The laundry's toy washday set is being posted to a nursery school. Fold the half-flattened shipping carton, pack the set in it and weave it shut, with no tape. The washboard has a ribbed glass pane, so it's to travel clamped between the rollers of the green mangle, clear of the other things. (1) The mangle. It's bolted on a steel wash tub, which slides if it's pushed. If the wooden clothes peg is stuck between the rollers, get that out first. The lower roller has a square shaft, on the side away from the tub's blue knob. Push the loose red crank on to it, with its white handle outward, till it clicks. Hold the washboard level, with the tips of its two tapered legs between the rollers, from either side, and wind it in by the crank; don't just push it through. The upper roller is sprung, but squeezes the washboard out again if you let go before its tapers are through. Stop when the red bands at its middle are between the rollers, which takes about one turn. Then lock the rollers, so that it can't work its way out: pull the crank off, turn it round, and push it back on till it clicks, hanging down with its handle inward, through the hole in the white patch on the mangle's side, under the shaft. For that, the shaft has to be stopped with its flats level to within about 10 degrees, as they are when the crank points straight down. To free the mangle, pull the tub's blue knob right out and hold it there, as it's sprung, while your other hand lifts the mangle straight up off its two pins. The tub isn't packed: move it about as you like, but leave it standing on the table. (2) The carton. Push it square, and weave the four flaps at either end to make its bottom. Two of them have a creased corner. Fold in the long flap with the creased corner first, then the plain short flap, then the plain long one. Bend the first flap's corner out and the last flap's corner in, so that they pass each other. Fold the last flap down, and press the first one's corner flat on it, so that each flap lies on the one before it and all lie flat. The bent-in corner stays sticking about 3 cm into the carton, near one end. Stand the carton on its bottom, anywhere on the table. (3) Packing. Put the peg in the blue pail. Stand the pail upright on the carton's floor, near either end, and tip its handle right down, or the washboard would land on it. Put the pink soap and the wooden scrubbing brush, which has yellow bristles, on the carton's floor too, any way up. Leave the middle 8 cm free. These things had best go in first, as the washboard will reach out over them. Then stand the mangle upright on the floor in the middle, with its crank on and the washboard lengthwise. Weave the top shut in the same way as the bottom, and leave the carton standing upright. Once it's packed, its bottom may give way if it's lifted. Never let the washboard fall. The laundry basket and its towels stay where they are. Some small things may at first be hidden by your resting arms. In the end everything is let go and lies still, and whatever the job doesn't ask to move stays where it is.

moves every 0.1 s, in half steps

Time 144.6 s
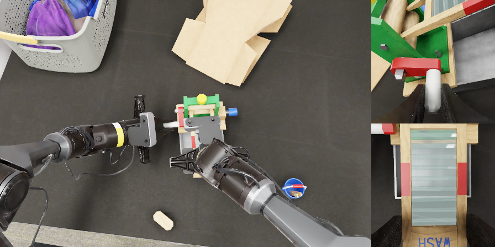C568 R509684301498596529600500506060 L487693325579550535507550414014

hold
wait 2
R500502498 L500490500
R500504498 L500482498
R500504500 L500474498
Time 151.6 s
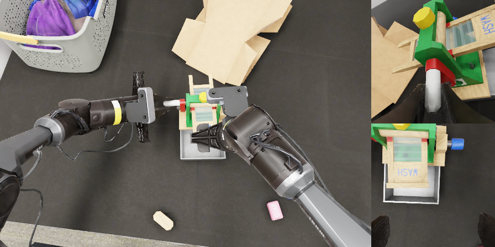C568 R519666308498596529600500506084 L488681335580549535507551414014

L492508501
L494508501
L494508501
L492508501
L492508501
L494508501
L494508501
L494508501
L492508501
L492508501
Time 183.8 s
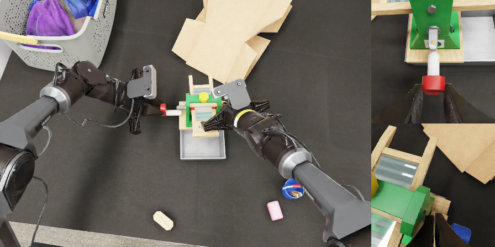C568 R520687335477577560593500536000 L481691335565576504502504400019

R486498500 L505500503
R490498500 L505500503
R490498500 L505500503
R490498500 L505500503
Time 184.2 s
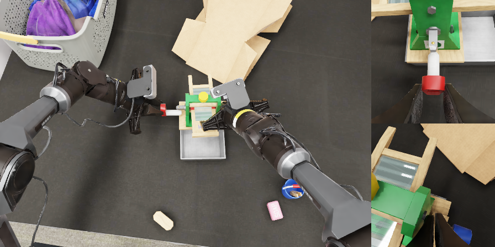C568 R520687336478577560594500535000 L481691335565576504502504400019

R490498500 L505500503
R490498500 L505500503
R492498499 L505500503
R492498499
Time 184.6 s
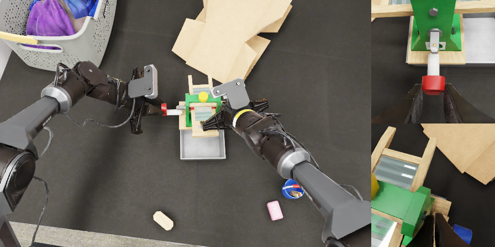C568 R520687336478577560594500535000 L481691335564576505503504400019

R492498499
R492498499
R492498499
R492498499
R492498499
R494498499
R494498499
R492498499
R494498499
R494498499
R494498499
R492498499
R494498499
R494498499
R494498499
R494498499
R494498499
R494498499 L504502499
R494498499 L510502498
R494498499 L518502499
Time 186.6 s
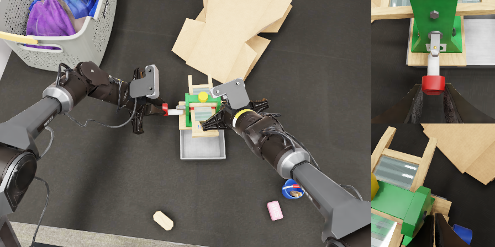C568 R520687336478577560594500535000 L482691335564576506503505400019

R494498501 L522500501
R494498499 L524500500
R496500501 L524500500
R496500501 L525500502
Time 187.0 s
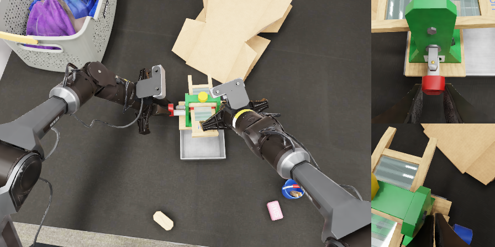C568 R520687336477577560594500535000 L486691335565576505503504400019

R496500499 L525500502
R496500499 L521500503
R496500501 L519500503
R496500501 L521500503
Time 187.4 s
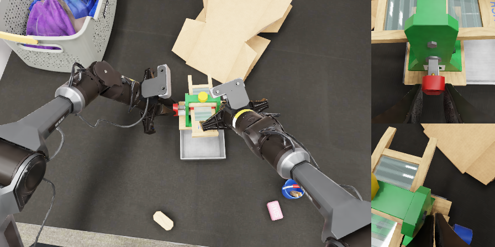C568 R520687336477577560594500535000 L489691335564576505503503400019

R496500499 L526500500
R496500501 L528500500
R496500501 L528500500
R496500501 L522500501500502498490
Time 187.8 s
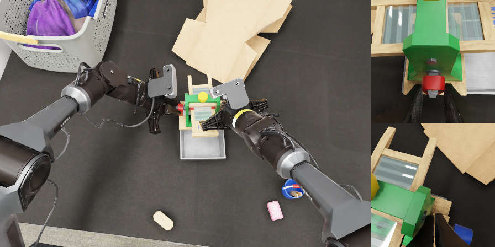C568 R520687336477577560594500535000 L492691335564576505503504400019

R496498501 L520502501
R496498501 L512500500
R496500501 L512500500
R496498501 L512500500
R496498501 L512500500
R496498501 L512500500
R496500499 L512500500
R496500501 L512500500
R496498501 L512500500
R496500499 L512500500
R496500501 L512500500
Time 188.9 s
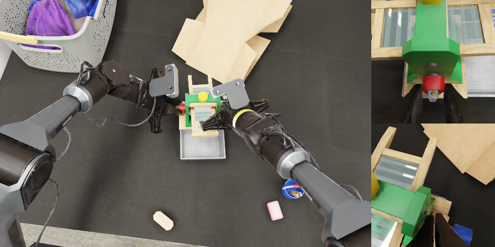C568 R520687336478577560594500535000 L493691335564576504502503400019

R520488499 L512500500502500498517
R544478499 L512500500502500498517
R555450506500500500514 L502496498502500500512
R564424510500504502506 L488488500
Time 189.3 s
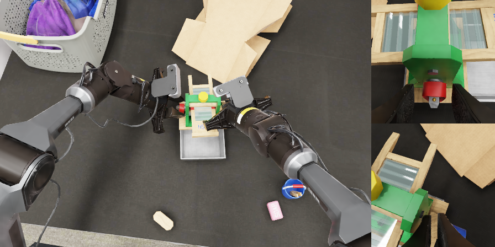C568 R521684335475576560592500539005 L494691336565576505503504400035

R565450527507518507524 L469470497
R561484539516530512522 L456454493
R553516544519534519521 L470446490491490509516
R551530545518530524510 L492448489485478519516
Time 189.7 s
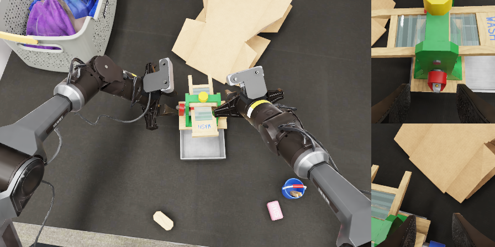C568 R527678342477568570596504528035 L490685336563577507507503400047

R549538543512524528509 L517448491482462525508
R549536543509520533505 L531444489482454527500
R547534543506516538500 L535444491486444524500
R545534542501510544500 L533444493489438524500
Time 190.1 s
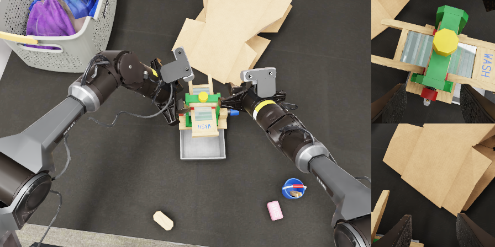C568 R530683349471558576596522520042 L496676334549586513532496405051

R545540546493504558500 L532444497495432517500
R548544551486500569500 L532442499500426514500
R549544557482496566500 L533442501505434505500
R551542557480494556500 L533440501508442499500
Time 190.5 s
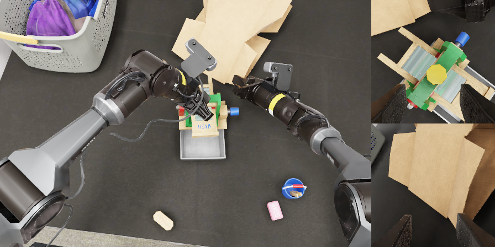C568 R534691358450549572581555518042 L504667334535589528565498424051

R542528536487498532500 L517462504508464499500
R535512517492502513500 L503482506504482501500
R529502506 L493498505503494504500
R527498506 L491500505
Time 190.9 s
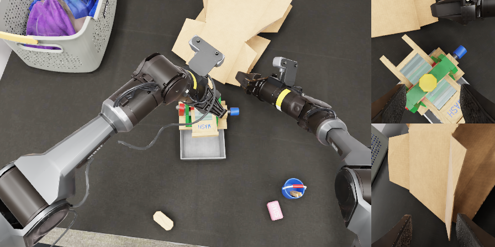C568 R535694361444547569575565517042 L507664333533588534573498432051

R529500506 L491500507
R529500506 L489500508
R529500504 L489500508
R529500504 L491500507
R525502504 L491500507
R525502502 L491500507
R525500502 L491500507
R525500502 L491500507
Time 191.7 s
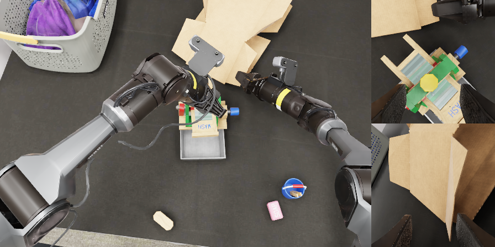C568 R535693361444547569574565517042 L506664333532588534573499432051

R525502502 L493500505
R525502504 L494500503
R525502502
R525500502
R525502502
R525502502
R525502502
R525502502
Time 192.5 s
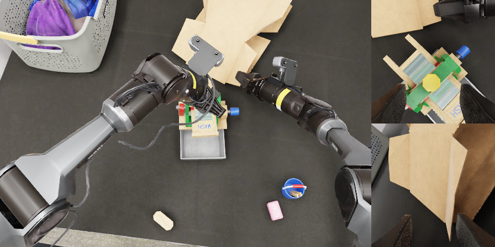C568 R535693361444547569574565517042 L506664334532588534573500432051

R525500504
R521500503
R512500500
R508500501
